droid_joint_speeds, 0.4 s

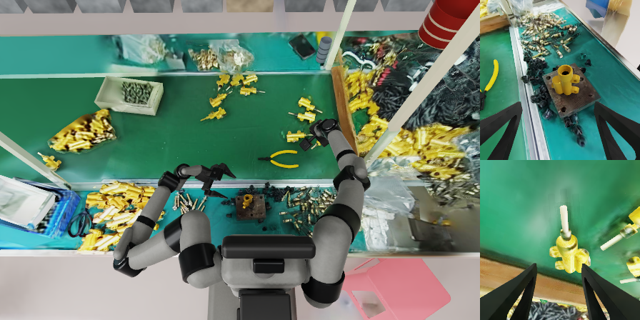R joints -52 24 -47 -44 -58 -17 -60, 594 -306 54, 19 -30 -94, 83 56 -1, 51. L joints 12 59 0 -127 18 -8 -85, 323 107 132, -24 -84 -49, -94 33 -11, 84. Camera -114 44 1196, 46 2 -89, 2 -100 -1

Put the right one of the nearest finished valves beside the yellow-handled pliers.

[0.17, -0.28, 0.68, 0.30, -0.68, -0.27, 0.09, 0.43, -0.26, -0.08, -0.42, 0.26, 0.04, 0.00, -0.09, 0.07]
